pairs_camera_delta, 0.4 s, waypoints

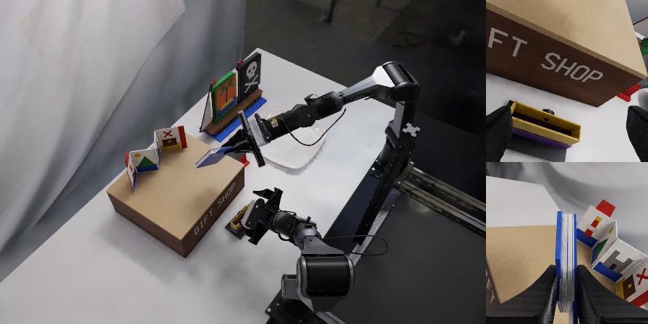R -42 -36 1129, -91 40 12, -37 -91 19, 13. L 21 133 1185, -57 -20 79, 45 -89 10, 88. Camera 1158, 0 -61 -79

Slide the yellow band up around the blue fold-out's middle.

R: position x=+25 y=+44 z=-9 rotation rx=-3.3 ry=+4.7 rz=-18.6 grip=-13 | L: position x=+10 y=+31 z=+40 rotation rx=-14.6 ry=-8.8 rz=+12.7 grip=+11
